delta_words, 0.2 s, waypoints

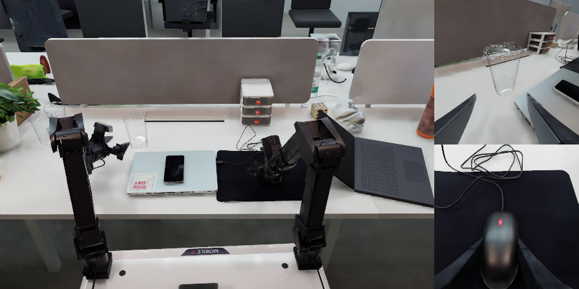R 196 877 1003, 1 77 64, 100 -1 -1, 56. L -379 805 1105, 48 18 86, 87 -1 -49, 85. Camera 900, 0 60 80, 100 0 0

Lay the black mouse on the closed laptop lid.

R right 1 up 1 tipaway 0 close 13 L right 0 open 1
